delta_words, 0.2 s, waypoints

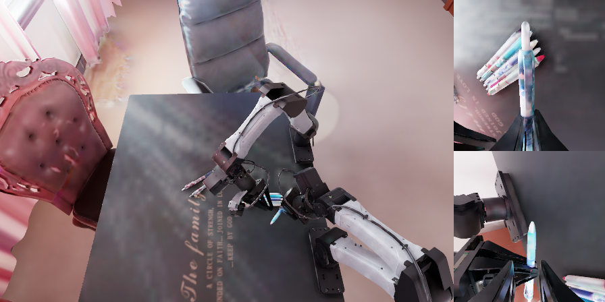R 130 850 373, 66 51 -55, -42 86 30, 26. L 190 876 381, -38 87 30, 69 49 -54, 10. Camera 948, 0 82 57, 100 0 0

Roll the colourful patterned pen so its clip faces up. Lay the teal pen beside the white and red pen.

R left 26 away 27 tipaway 5 cw 1 tipleft 1 open 12 L left 5 up 11 away 10 tipnear 2 ccw 2 tipright 3 close 5
